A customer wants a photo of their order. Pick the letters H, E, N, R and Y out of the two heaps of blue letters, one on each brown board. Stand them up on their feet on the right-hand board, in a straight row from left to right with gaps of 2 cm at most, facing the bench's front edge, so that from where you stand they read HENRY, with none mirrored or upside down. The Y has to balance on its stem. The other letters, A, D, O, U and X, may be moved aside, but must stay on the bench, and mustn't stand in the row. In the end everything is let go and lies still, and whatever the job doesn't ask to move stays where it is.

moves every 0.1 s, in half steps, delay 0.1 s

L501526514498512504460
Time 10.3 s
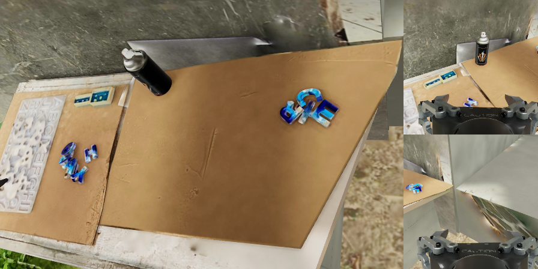C555 R592621265474558577594498533102e543571148 L319625320554560559575498434101e319572197

L500552528498526506460
L496542524498520504462
L493548520496518506482e468470564
L498560526496526506493e462462588
L494542524496518506500
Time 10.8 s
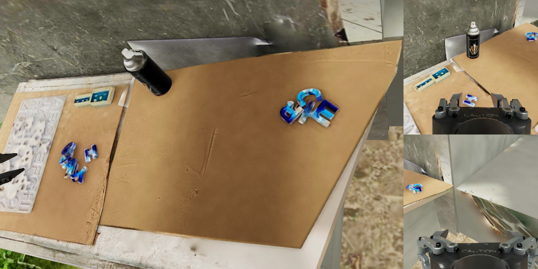C555 R592621265474558577594498533102e543571148 L320635326562563548560501420054e313568211

L491544515496514506500
L499552520496522506500
L496552526496524506500e492486598
L493552522496520506500e502498590
L491552515495518508500
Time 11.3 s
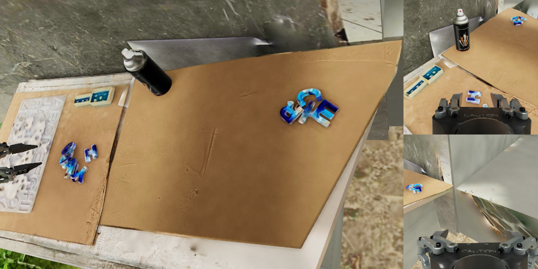C555 R592621265474558577594498533102e543571148 L321646333567566534544502410053e310565232

L495544516496516506500
L497528510498510502500
L501524508498508502500
L501524508498510502500e511502543
L505520510500508500500e509498541
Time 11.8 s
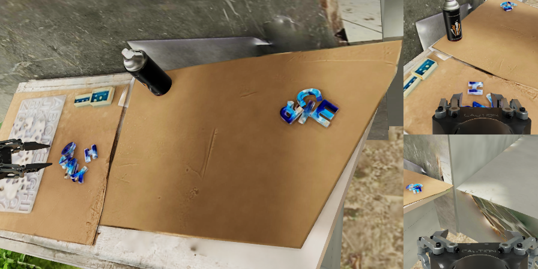C555 R592621265474558577594498533102e543571148 L321655336568570524532501405053e314570247

L496522500498506504500
L500514500
L504510504498504500500
L502512504498506502500
L504512506500504502500e508496527
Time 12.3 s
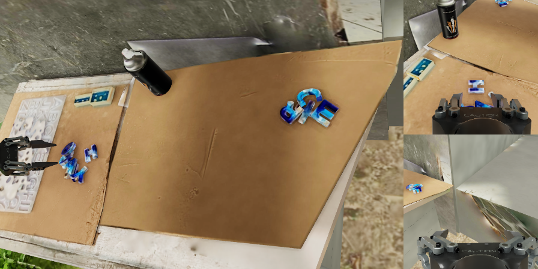C555 R592621265474558577594498533102e543571148 L321658338568571519526501404053e317571254

L502514502498506500500e508494527
L498510500
L498506502
L500504498
hold
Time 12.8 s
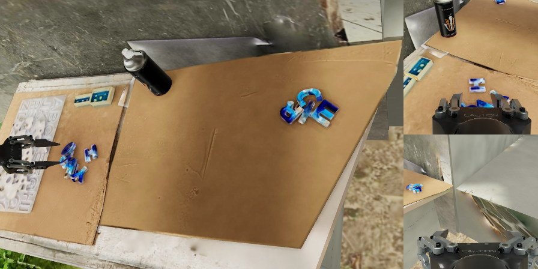C555 R592621265474558577594498533102e543571148 L321660339568571517524500403053e319571259

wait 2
L524520502
L544538505502502500500
L536530500
L530522502
L526522506
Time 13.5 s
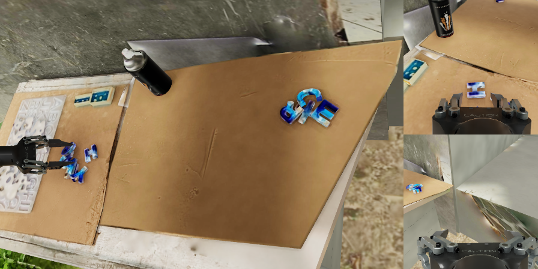C555 R592621265474558577594498533102e543571148 L328666339568571517523501403053e319573258

L532526502
L524518502e501498508
L516514503e501494510
L510514503
L510512505
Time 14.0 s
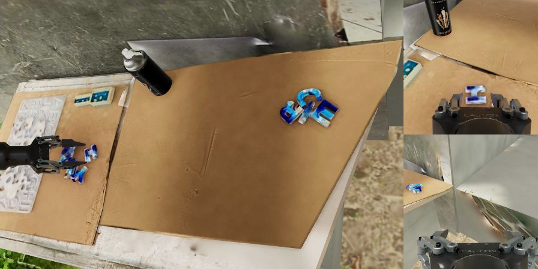C555 R592621265474558577594498533102e543571148 L333671340568571517523501403053e320574258

L510510503
L508508503
L508508503
L510510503
L508508503
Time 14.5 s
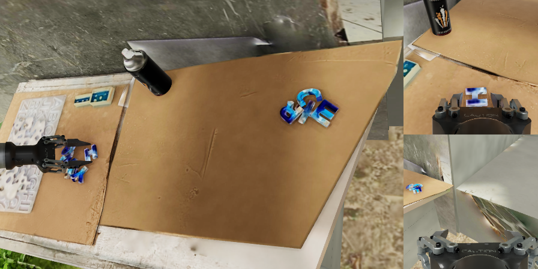C555 R592621265474558577594498533102e543571148 L336673341568571517523501403053e321575259

L504504502
Le499492508
Le499492508
hold
hold
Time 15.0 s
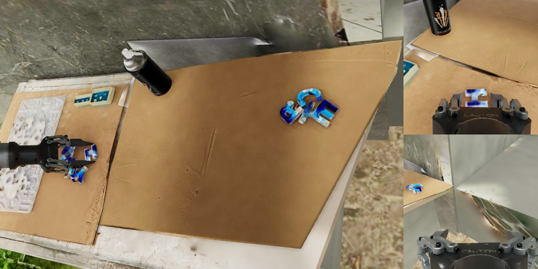C555 R592621265474558577594498533102e543571148 L337674341569571517523501403053e321575260

hold
L498500500500502502477
L498500500500502500477
L500500500500500500485
L500502500500500500492
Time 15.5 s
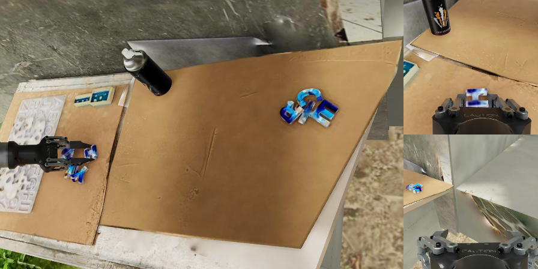C555 R592621265474558577594498533102e543571148 L337674341568571516522501402039e321575260

L502502500500500500492
L500500500500500500492
L500474500
L500448498498498500490
L512450493502482500490
L529470482502468500490
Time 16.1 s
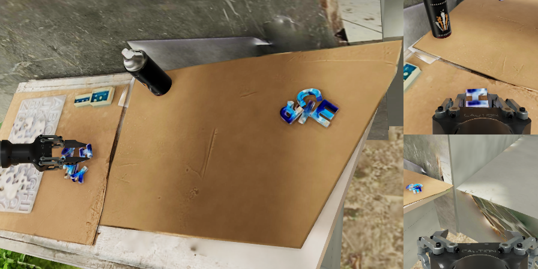C555 R592621265474558577594498533102e543571148 L336668341567572519527501404039e317569256

L547490457498468498490
L552488465502468498490
L549492459500468498490
L551492459500468498490
L549494459498468498490
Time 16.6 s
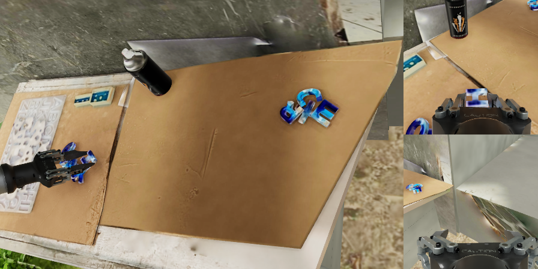C555 R592621265474558577594498533102e543571148 L343666333556571542558502419039e306546242

L551496457498468498490
L549498457498468498490
L549498457498466496490
L549498459500466498490
L549498457500466498490
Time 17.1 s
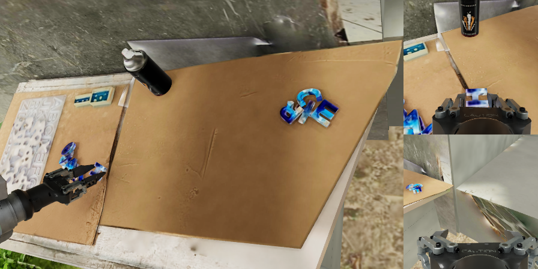C555 R592621265474558577594498533102e543571148 L351666325539571558582502443039e305531246

L547498459498464496490
L545498461498464496490
L547498461500464496490
L547500461500464496490
L545500461500464496490
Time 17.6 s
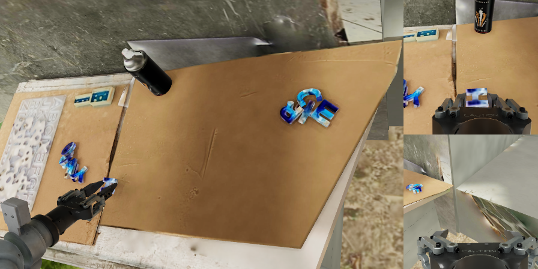C555 R592621265474558577594498533102e543571148 L360667315517571568596502474039e305536243

L545500461500464496490
L544500463500464496490
L542500465500462496490e517600423
L540500468500464498490e527604420
L534500474500468498490
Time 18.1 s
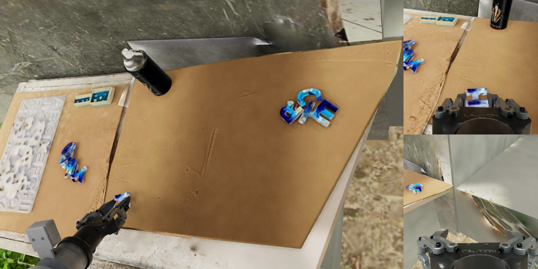C555 R592621265474558577594498533102e543571148 L369668304493571570600502508039e307557230

L525498486502478498490
L515510491500486498490
L506518498500490498490
L500518502500492500490
L498516500500492500490
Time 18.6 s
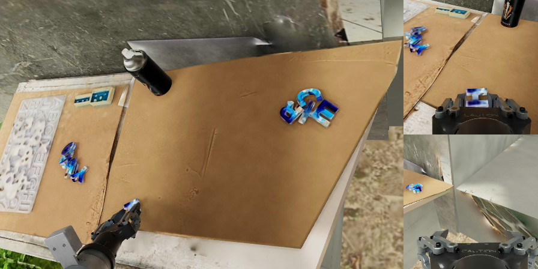C555 R592621265474558577594498533102e543571148 L373670301483571568597500524039e313572220

L500512500502494500490
L500512500502494500490
L500512500500494500490
L500512502500494500490
L500508502e511514487
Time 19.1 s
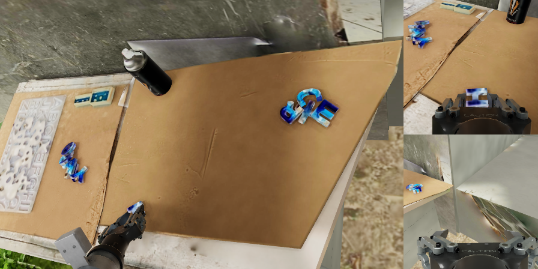C555 R592621265474558577594498533102e543571148 L374674300479571567596500529039e316577218

Le507508488
hold
hold
hold
hold
L498500502500500500514
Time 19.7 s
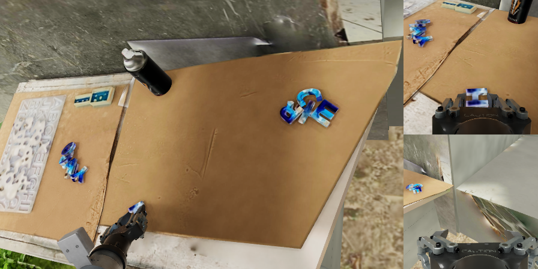C555 R592621265474558577594498533102e543571148 L374674300479571567595500530039e317579216

L498500502500500500514
L498500502500500500510
hold
hold
hold
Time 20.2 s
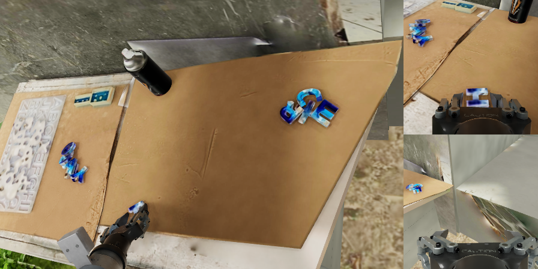C555 R592621265474558577594498533102e543571148 L374674301479571567595500530051e317578216

hold
L502482494
L505468488
L505462486510506495500
L501462488521514487500
L489478487523520487500
L482488493527522488500
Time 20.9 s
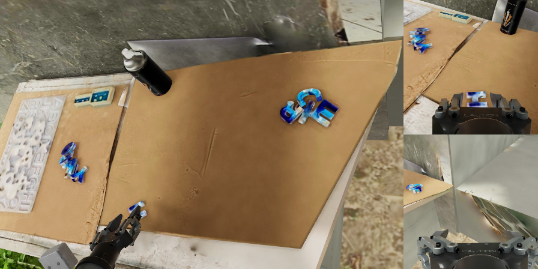C555 R592621265474558577594498533102e543571148 L374667298488565575597492523051e312569216

L476496492527524490500e485454479
L475500488525526492500e492466467
L472498492524522496500
L474498496522522497500
L478500495518522497500
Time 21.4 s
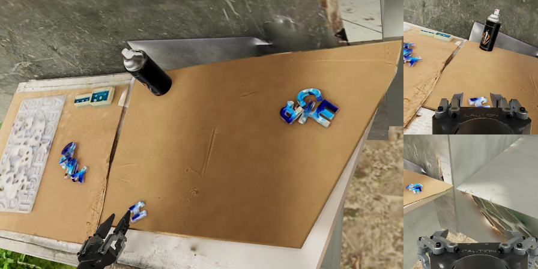C555 R592621265474558577594498533102e543571148 L371664297513545588598479497051e309560211

L474500494518520499500e528506406
L472498496518520499500e534512410
L470500496516520501500
L470500496516522503500
L474498494516524503500e540528444
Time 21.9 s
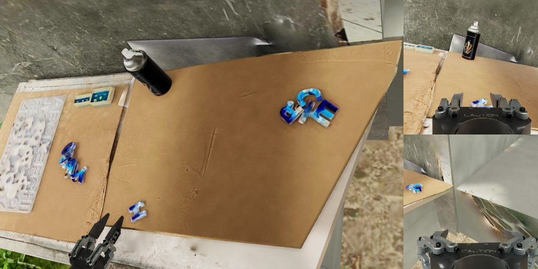C555 R592621265474558577594498533102e543571148 L368663295534530589594479472051e315561195

L470500494516526503500e539532454
L468500496516526505500
L468498498514530507500
L472498494513532509500e518536501
L468498496511534511500e513534509
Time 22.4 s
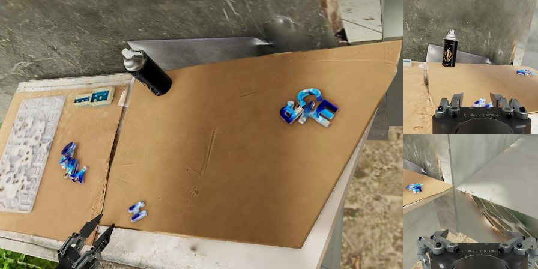C555 R592621265474558577594498533102e543571148 L363661293558520579582487444051e321569189

L470500496507534510500
L468498498507534512500
L472498496505534512500e496520534
L474500494501532512500e498520526
L478498499499526512500
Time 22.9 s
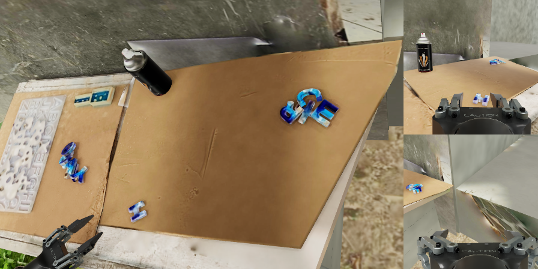C555 R592621265474558577594498533102e543571148 L358661291579522557559498419051e321574196

L482498501499520510500
L486498497497520508500e497510522
L488500495495520508500e499512522
L486498501497518508500
L488498499498516506500
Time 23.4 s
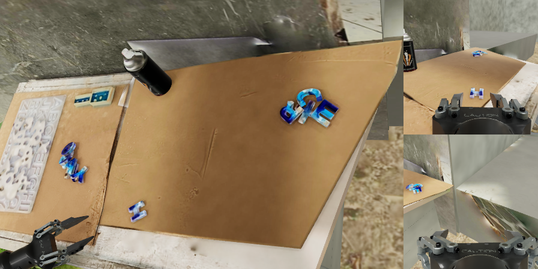C555 R592621265474558577594498533102e543571148 L354660290587529540542500409051e319576202

L494500498498508502500
L500504496
L502504498
hold
hold
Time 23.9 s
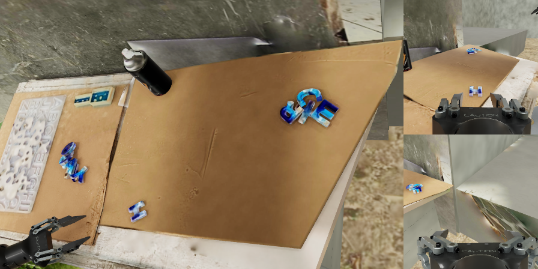C555 R592621265474558577594498533102e543571148 L352660290588531535537500407051e318575206

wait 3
L524516508
L547532517500502502500
L539522513
L539520517
L547532521
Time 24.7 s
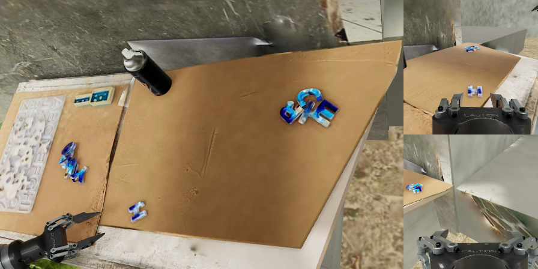C555 R592621265474558577594498533102e543571148 L359665292588532534536500407051e320579207

L539522513
L531518510e520528503
L531522514502502500500e522532505
L533518518
L521514511
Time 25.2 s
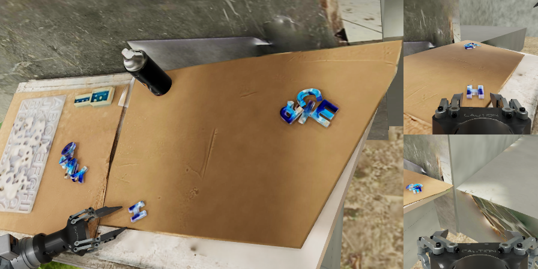C555 R592621265474558577594498533102e543571148 L369671296589532534535501406051e324586208

L520512507
L518508507
L516506507
L514504505
L514502505
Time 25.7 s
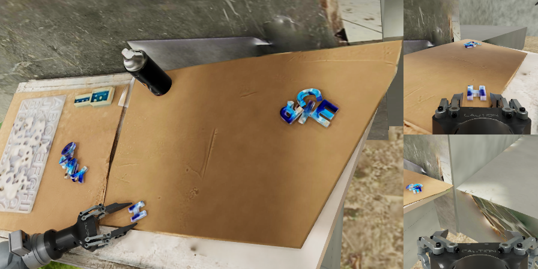C555 R592621265474558577594498533102e543571148 L373673298589532534535501406051e326589209

L514502505
L514504507e514514497
L512504505e514514497
L506502502
hold
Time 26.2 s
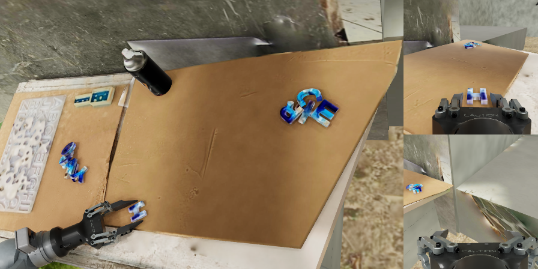C555 R592621265474558577594498533102e543571148 L377674299589531534535501406051e328591209

hold
hold
L498502500498500500474
L498502500498500500474
L498502500500500500482
L498502498500500500492
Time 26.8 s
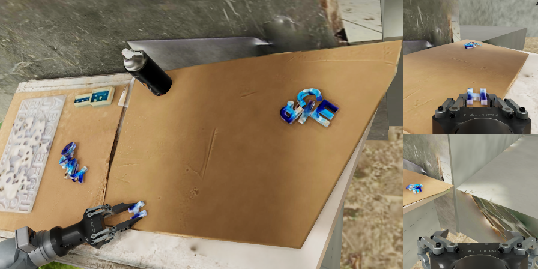C555 R592621265474558577594498533102e543571148 L377674299589531534535501406034e328590209

L498502498500500500492
L498502500500500500492
L498476500498500502490
L498450500496498504490
L500450506491492511490
L503464512483486517490
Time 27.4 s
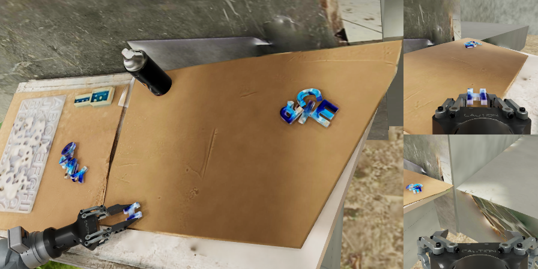C555 R592621265474558577594498533102e543571148 L375670298587536535538497408034e325586205

L505474510479486521490
L503476516481488521490e482458475
L501478518481488521490e487466483
L499480518479486521490
L501480518479486519490
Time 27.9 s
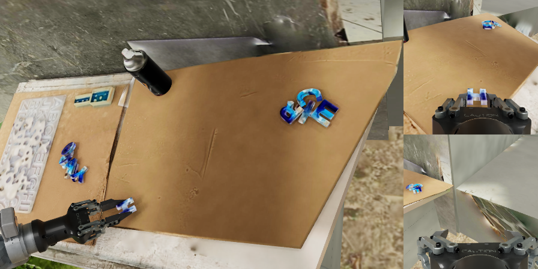C555 R592621265474558577594498533102e543571148 L373668301571560536553487416034e320574198

L501482518481486519490
L501484518481486521490
L501482518479486521490
L501482518479484519490
L501484522479484519490
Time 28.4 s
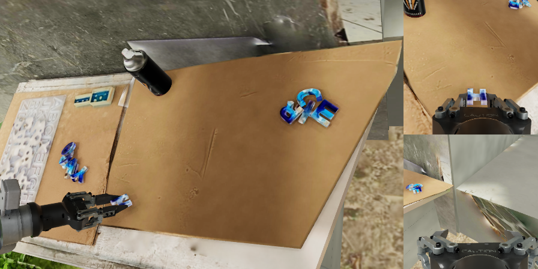C555 R592621265474558577594498533102e543571148 L369667303551581529569482430034e315567202

L503486518481488517490e477484551
L505486516485490515490e446424589
L503492510485492513490
L500496502485494513490
L500498504483492513490e473406614
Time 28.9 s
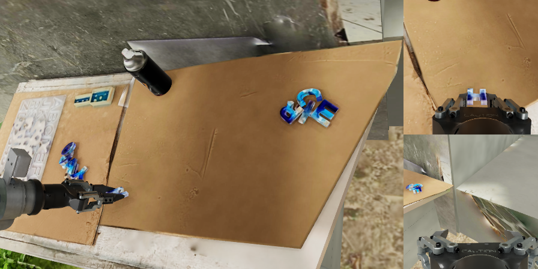C555 R592621265474558577594498533102e543571148 L368665308535592521580483443034e307556219

L500496506483492515490e486406625
L497496508487494515490
L502498500489496509490
L504500496492496505490e503478540
L500500500494498504490
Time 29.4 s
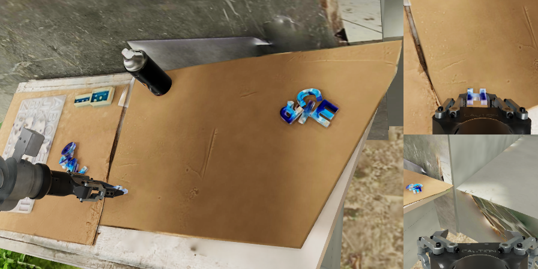C555 R592621265474558577594498533102e543571148 L367665309523597511586486451034e305541241

L500502496494498502490
hold
L502498498496498502490
hold
L502498498
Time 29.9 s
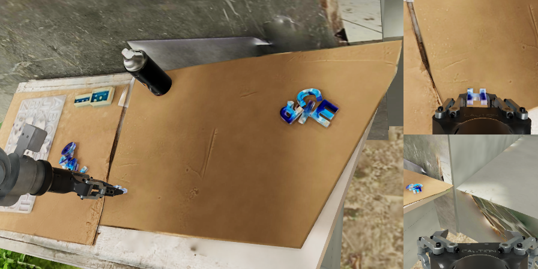C555 R592621265474558577594498533102e543571148 L366665310521597509587486453034e305538246

L502498498496498502490
hold
hold
L498500502496498504490
L498500504496498504490
